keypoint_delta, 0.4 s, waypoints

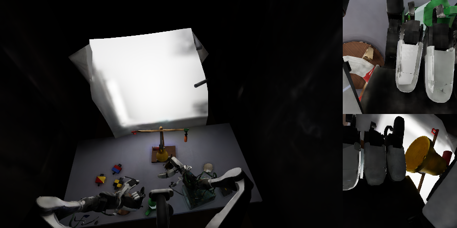R -102 1058 475, -92 -40 -4, 14 -23 -96, 87, tips 39 123 69, 40 9 78, 27 72 3, 40 72 -13, 54 69 -27. L -201 1031 361, 31 25 92, 56 73 -39, 36, tips 30 -94 68, 27 -32 70, 28 -67 7, 43 -64 -4, 59 -60 -15. Camera 1175, -2 76 65, 100 3 0

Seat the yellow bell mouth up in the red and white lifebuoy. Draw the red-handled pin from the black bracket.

R538494572491487471521506460t500500500i500500500 L511501525512474506515451497t500501500
